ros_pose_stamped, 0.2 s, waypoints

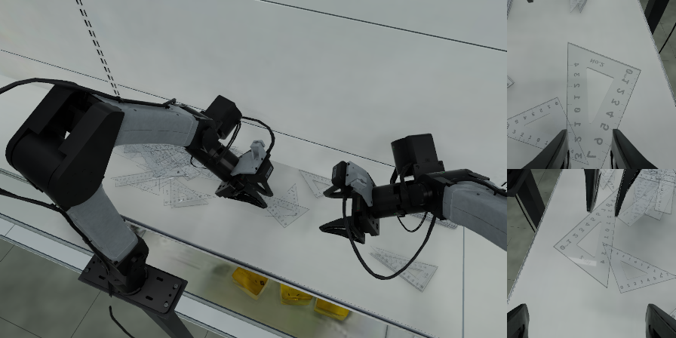R 241 -18 116, -16 80 -58, 99 17 -4, 78. L 237 115 88, -6 -81 -58, -100 5 3, 28. Camera -122 -1 725, 54 21 -82, 37 -93 0
right_pose: {position: {x: 0.2407, y: -0.0181, z: 0.1164}, orientation: {x: -0.581, y: -0.674, z: -0.281, w: 0.359}}
right_gripper: {position: 0.0777}
left_pose: {position: {x: 0.2373, y: 0.1150, z: 0.0885}, orientation: {x: 0.616, y: -0.639, z: 0.308, w: 0.342}}
left_gripper: {position: 0.0284}

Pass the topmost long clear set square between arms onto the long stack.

right_gripper: {position: 0.0771}
left_pose: {position: {x: 0.2364, y: 0.1049, z: 0.0946}, orientation: {x: 0.608, y: -0.645, z: 0.311, w: 0.343}}
left_gripper: {position: 0.0253}
